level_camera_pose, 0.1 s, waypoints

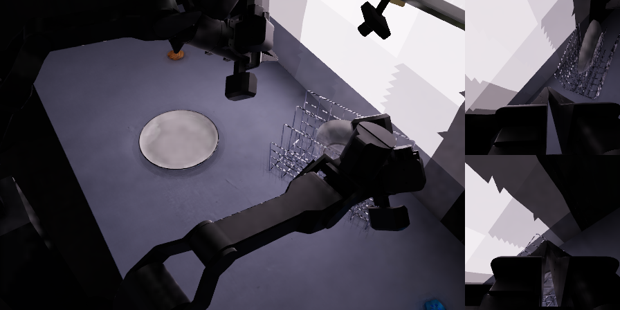R 290 611 484, 73 38 57, 21 67 -71, 0. L 74 542 681, 76 58 30, -7 53 -84, 0. Camera 791, 0 77 63, 100 0 0
R573653371573538557521567429000 L518635420576558530493553416000

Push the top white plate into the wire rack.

R574653373573537557521567429000 L518635421576557530493553415000
